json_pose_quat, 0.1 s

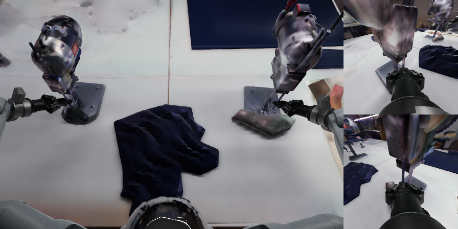R 603 -499 168, 65 48 -58, 59 -81 -1, 9. L 617 450 149, 52 -63 -58, -77 -64 0, 9. Camera 5 0 1101, 49 -2 -87, -1 -100 2
{"right": {"position": [0.603, -0.499, 0.168], "rotation": [0.144, -0.847, -0.274, -0.433], "gripper": 0.009}, "left": {"position": [0.617, 0.450, 0.149], "rotation": [0.194, 0.804, -0.380, 0.415], "gripper": 0.009}}

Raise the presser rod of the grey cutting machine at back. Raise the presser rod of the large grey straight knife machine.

{"right": {"position": [0.605, -0.498, 0.172], "rotation": [0.142, -0.844, -0.274, -0.439], "gripper": 0.000}, "left": {"position": [0.617, 0.449, 0.152], "rotation": [0.196, 0.801, -0.380, 0.419], "gripper": 0.000}}
